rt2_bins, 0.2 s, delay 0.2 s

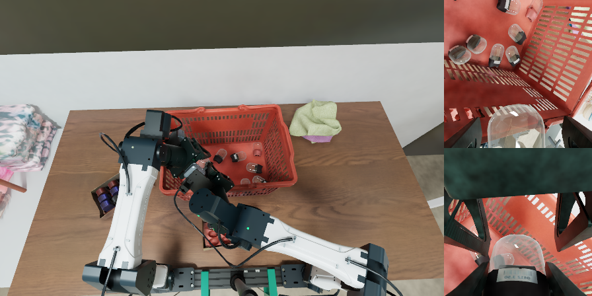R 289 95 306, 88 26 -40, 45 -72 53, 40. L 323 110 303, 22 -60 -77, 41 -66 63, 60. Camera 46 59 916, 46 -2 -89, -3 -100 0

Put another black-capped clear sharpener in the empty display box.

0 106 124 130 87 132 158 158 134 137 132 153 97 88 88
